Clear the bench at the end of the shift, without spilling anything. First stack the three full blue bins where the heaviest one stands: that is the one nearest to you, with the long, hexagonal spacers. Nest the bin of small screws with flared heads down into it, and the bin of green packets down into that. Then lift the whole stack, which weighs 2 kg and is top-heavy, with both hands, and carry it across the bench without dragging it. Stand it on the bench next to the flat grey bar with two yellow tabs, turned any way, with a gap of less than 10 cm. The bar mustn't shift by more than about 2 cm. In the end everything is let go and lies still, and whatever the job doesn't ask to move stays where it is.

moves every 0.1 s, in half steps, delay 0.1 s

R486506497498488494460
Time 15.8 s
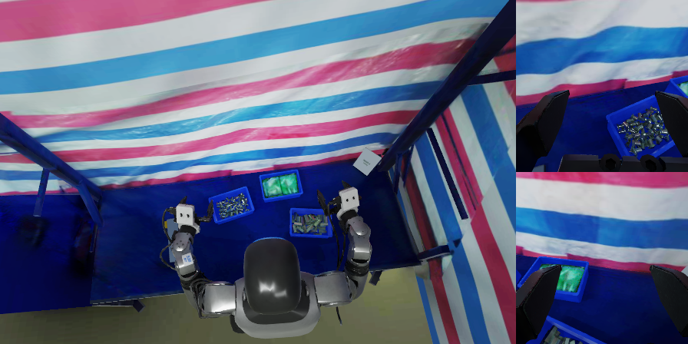C568 R557738333465529589593501536082e569746259 L453744325517532593599494484082e456752251

R470510494497476488460
R445520490497466484460
R429526487497462482470
R449520490497474488482
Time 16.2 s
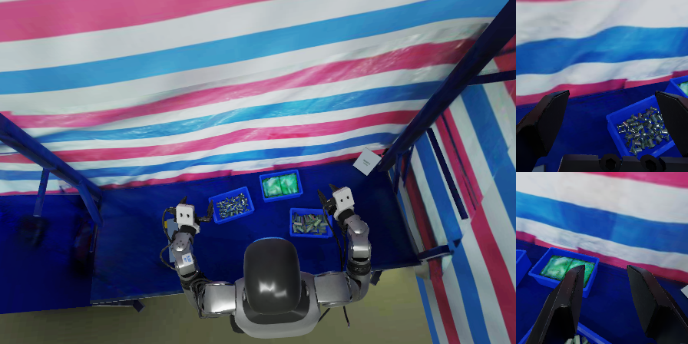C568 R551740331454533583587496549033e571745258 L453744325517532593599494484082e456752251

R447520490497472486493
R439524488497468484500
R451518491499474486500
R447518490499474488500
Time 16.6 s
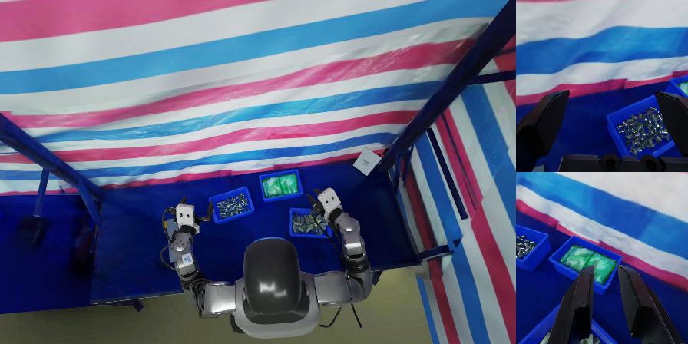C568 R541744329443539572576490565021e573743259 L453744325517532593599494484082e456752251

R439522490497470486500
R450518493499476488500
R449522490497474486500
R441524488497470484500e508484537
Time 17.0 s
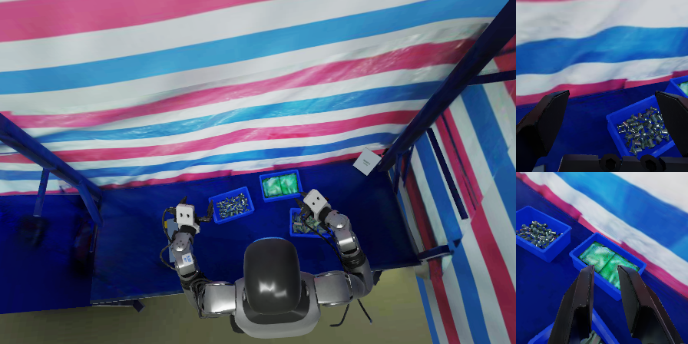C568 R531747327435544562563487576021e574742263 L453744325517532593599494484082e456752251

R453518491499474486500
R449522488497474486500
R439524488495468486500
R453518491497476488500
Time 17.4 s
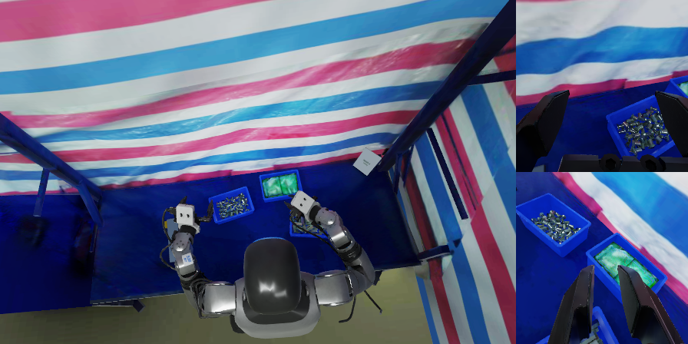C568 R522750326429551550548483586021e575740268 L453744325517532593599494484082e456752251

R453526489495476486500
R443526488497470484500
R454518493499476486500
R453524491497476486500
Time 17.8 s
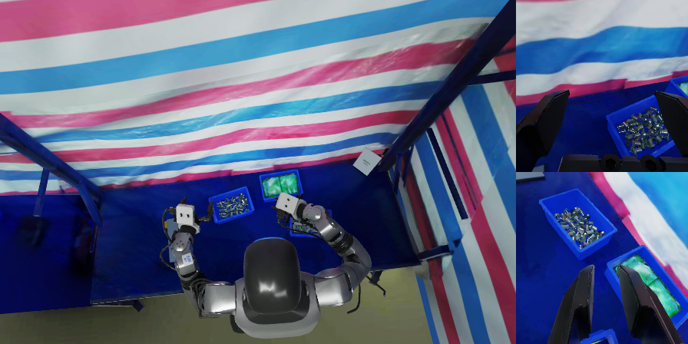C568 R512754323426558535530481594021e572738277 L453744325517532593599494484082e456752251

R443524490497470484500
R454518495499476488500
R454524493499474486500
R443524490499470484500
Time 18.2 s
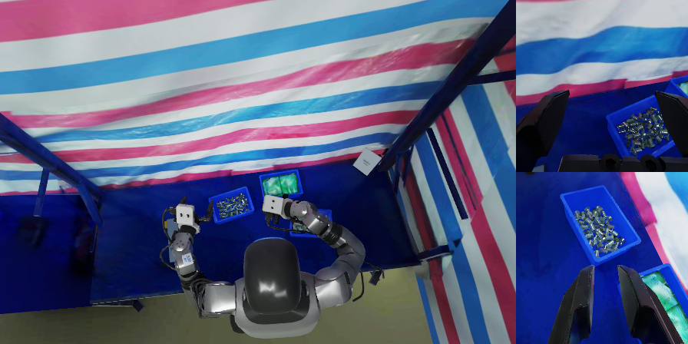C568 R503758321427564522513482597021e567736284 L453744325517532593599494484082e456752251

R452514497501476488500
R454520495499476486500
R450520495497474486500
R454514499501478488500
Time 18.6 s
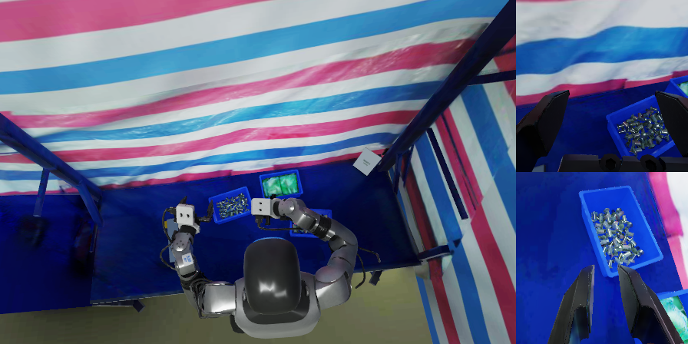C568 R494762319429570509495483598021e561734290 L453744325517532593599494484082e456752251

R462514497499480488500
R468510502501482490500
R464506504503482492500
R468506500500484494500
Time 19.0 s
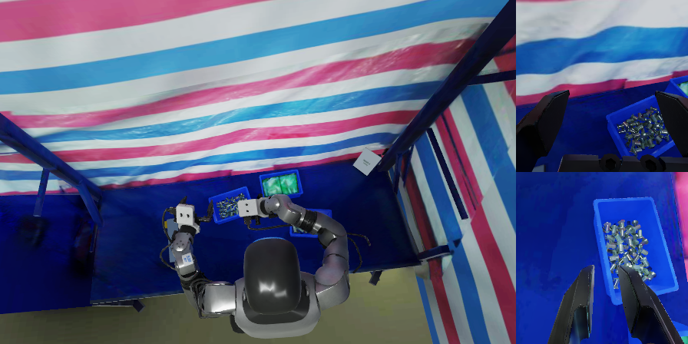C568 R487765317434575498480486597021e553731294 L453744325517532593599494484082e456752251

R476502506502490494500
R479498507502490496500
R481496507502490496500
R481496507502488496500
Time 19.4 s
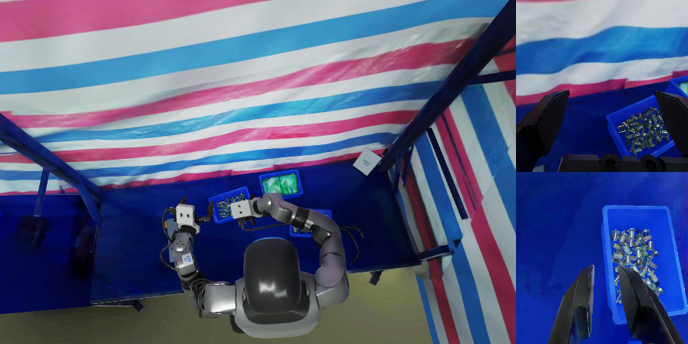C568 R483767316437578492473488595021e548730296 L453744325517532593599494484082e456752251

R482496505502488496500
R482496505502490496500
R485492507504494498500
R489490509
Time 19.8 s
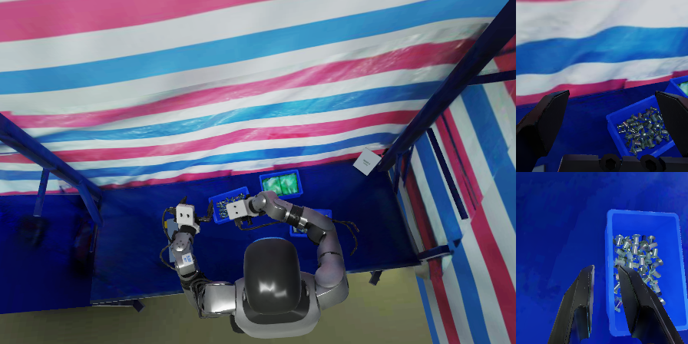C568 R480768316441579487466489593021e545729297 L453744325517532593599494484082e456752251

R493488510
R493486508
R493486508
R493486508
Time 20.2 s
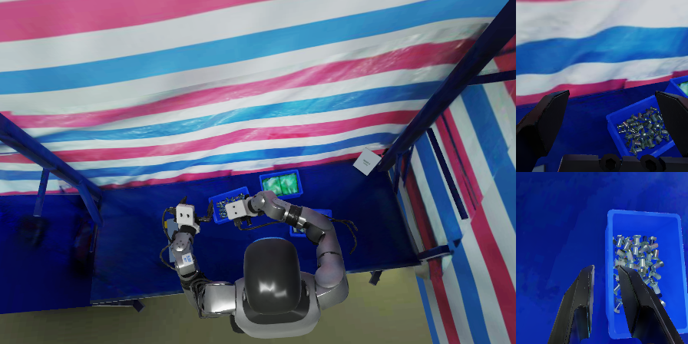C568 R480769316441580487465490593021e544728297 L453744325517532593599494484082e456752251

R495488508
R496492506
R498494502
hold
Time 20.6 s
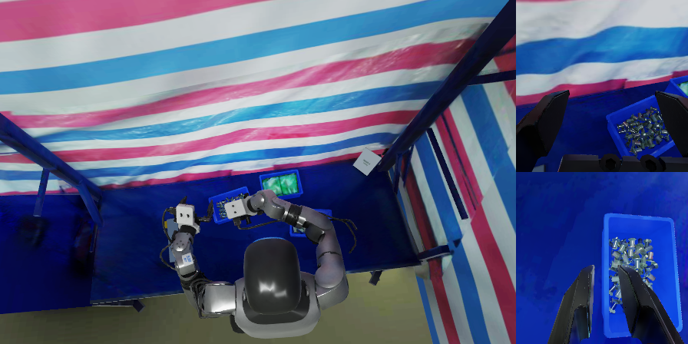C568 R479767317441580488465488593021e544728298 L453744325517532593599494484082e456752251

hold
hold
hold
R498518504
R496534506
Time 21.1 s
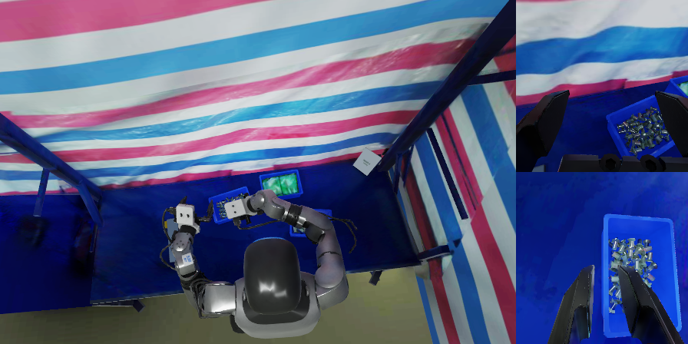C568 R479767317440579488465488593021e544728298 L453744325517532593599494484082e456752251

R495550508
R498556502
R500554504
R500552502
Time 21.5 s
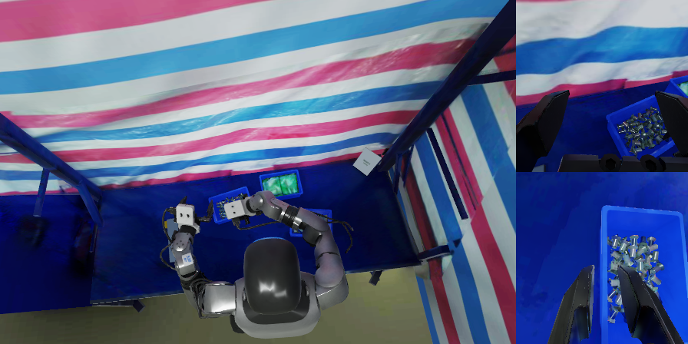C568 R478774318440579488465487593021e542730296 L453744325517532593599494484082e456752251

R502542502
R502534500
R502520496498500498479
R502514496498500498479
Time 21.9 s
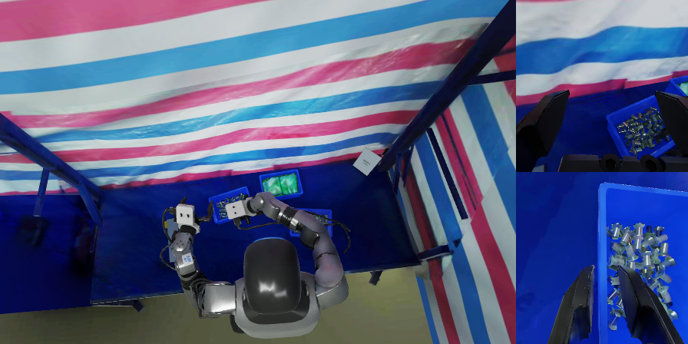C568 R479779319440580489466487593015e540731295 L453744325517532593599494484082e456752251

R500508494500500500491
R500506498
R500506496
R500506496
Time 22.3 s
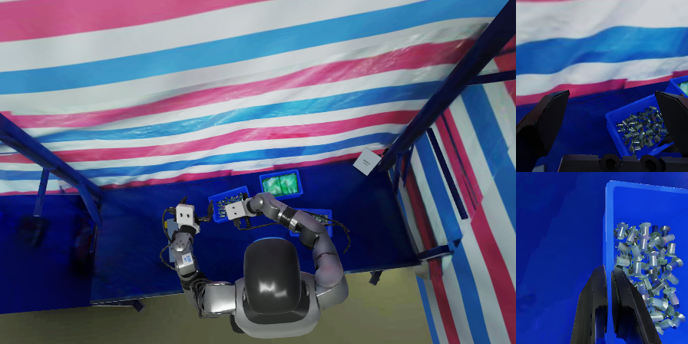C568 R478780319441580488466488593003e540732295 L453744325517532593599494484082e456752251

R500496496
R500486498
R498464496
R498442498
